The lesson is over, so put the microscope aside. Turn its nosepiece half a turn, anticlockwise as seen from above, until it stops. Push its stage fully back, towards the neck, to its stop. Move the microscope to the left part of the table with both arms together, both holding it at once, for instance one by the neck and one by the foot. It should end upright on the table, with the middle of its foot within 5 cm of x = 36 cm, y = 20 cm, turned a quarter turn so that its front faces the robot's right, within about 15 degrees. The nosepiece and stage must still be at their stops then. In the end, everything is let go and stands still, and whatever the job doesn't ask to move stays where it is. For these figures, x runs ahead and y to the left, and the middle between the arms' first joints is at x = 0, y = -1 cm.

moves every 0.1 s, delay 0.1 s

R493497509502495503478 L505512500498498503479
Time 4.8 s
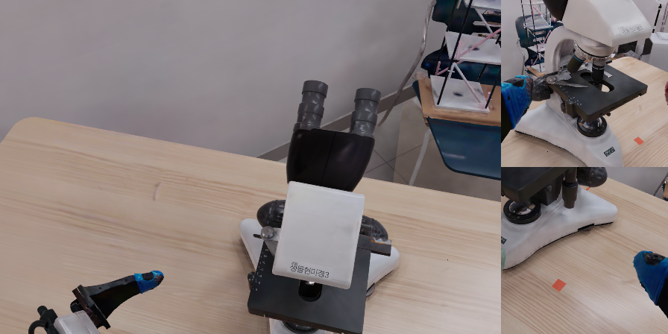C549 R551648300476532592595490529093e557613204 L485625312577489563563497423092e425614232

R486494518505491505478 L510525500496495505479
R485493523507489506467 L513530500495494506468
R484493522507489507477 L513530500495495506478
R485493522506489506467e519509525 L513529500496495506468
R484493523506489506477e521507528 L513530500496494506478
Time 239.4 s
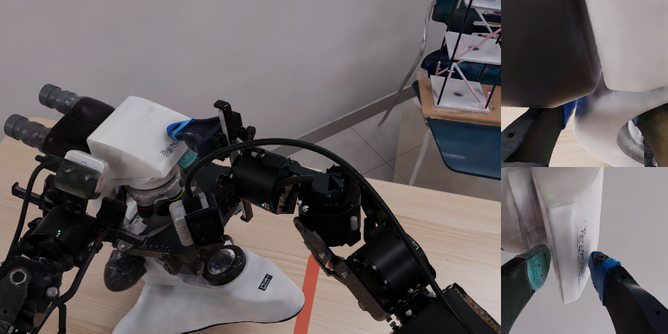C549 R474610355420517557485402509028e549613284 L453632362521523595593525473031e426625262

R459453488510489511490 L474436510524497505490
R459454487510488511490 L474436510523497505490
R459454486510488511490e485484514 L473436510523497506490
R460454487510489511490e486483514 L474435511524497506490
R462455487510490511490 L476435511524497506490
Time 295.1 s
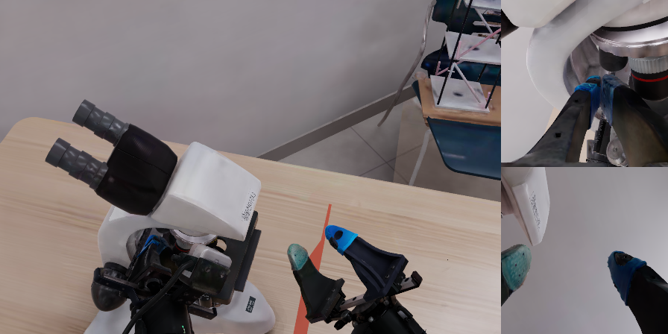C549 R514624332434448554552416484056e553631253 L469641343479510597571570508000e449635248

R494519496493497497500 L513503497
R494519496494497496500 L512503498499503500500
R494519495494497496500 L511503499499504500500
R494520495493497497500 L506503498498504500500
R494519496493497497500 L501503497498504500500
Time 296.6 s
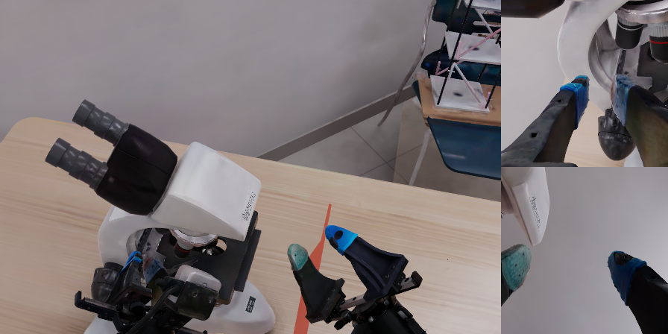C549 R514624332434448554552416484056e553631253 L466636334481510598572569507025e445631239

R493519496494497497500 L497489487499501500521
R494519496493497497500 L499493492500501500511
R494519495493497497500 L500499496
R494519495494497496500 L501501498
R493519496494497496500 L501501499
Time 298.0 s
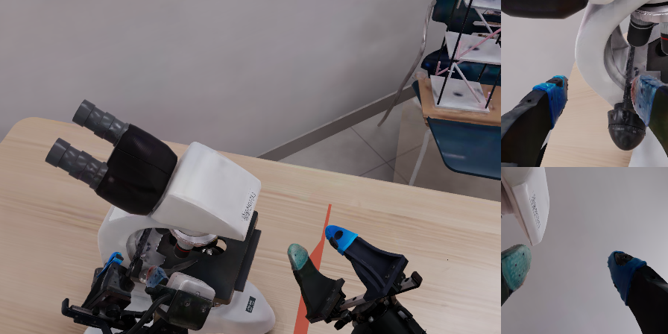C549 R514624332434448554552416483056e553631253 L466633330481511598572569506045e443629236

R494519496493497497500
R494520495493497497500
R494520495493497497500
R494519496494497496500
R494519496494497496500
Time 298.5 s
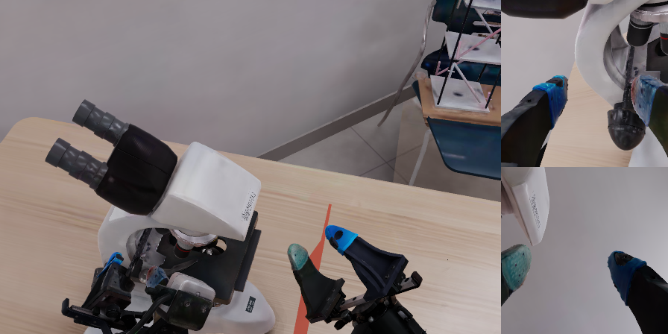C549 R514624332434448554552416483056e553631253 L466633330481511598572569506045e443629236

R494519496493497497500
R494520495493497497500
R493519495494497496500
R494519496494497496500
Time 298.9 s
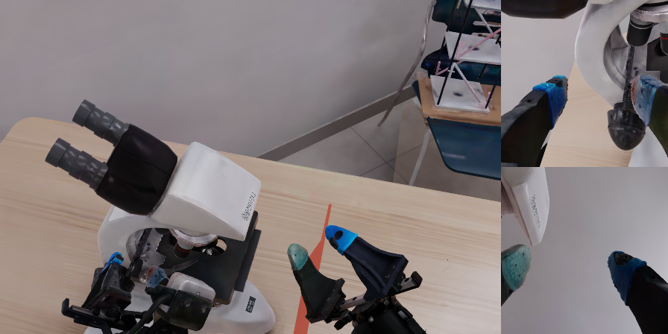C549 R514624332434448554552416483056e553631253 L466633330481511598572569506045e443629236

R494519496493497497500
done
